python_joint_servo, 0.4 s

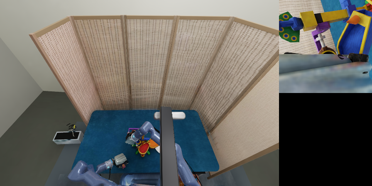R joints 115 -93 57 -28 115 77 49, 423 146 289, 87 -23 -44, -37 28 -88, 34, tips -33 84 130, -32 138 133, -28 83 92, -42 84 79, -72 97 93. L joints -30 -80 9 -73 124 63 -14, 226 235 48, -39 -28 -88, 59 -81 0, 21, tips 17 83 123, 14 127 125, 15 85 84, 29 85 71, 58 99 87. Camera -56 73 1302, 70 4 -72, 5 -100 0
right.servo_j([1.999, -1.632, 0.989, -0.489, 2.002, 1.345, 0.860])
right.gripper.move(0.034)
right.move_thumb(-0.033, 0.084, 0.130)
right.move_index(-0.032, 0.138, 0.133)
right.move_middle(-0.028, 0.083, 0.092)
right.move_ring(-0.042, 0.084, 0.079)
right.move_little(-0.072, 0.097, 0.093)
left.servo_j([-0.522, -1.395, 0.161, -1.274, 2.165, 1.092, -0.242])
left.gripper.move(0.021)
left.move_thumb(0.017, 0.083, 0.123)
left.move_index(0.014, 0.127, 0.125)
left.move_middle(0.015, 0.085, 0.084)
left.move_ring(0.029, 0.085, 0.071)
left.move_little(0.058, 0.099, 0.087)

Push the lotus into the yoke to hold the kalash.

right.servo_j([1.999, -1.630, 0.991, -0.496, 2.003, 1.341, 0.863])
right.gripper.move(0.000)
left.gripper.move(0.000)
